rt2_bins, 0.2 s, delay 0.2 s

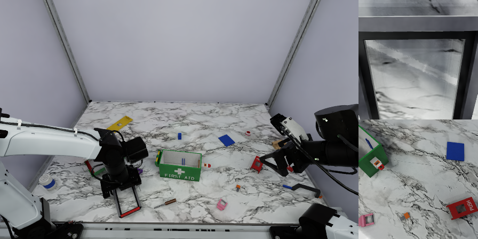R 162 -285 236, 58 43 -69, 60 -80 0, 95. L 137 190 39, -1 1 -100, 45 -89 -1, 77. Camera -175 -1 643, 76 0 -65, 1 -100 1

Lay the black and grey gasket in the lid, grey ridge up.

0 128 128 128 128 128 128 0 140 137 133 128 128 100 159
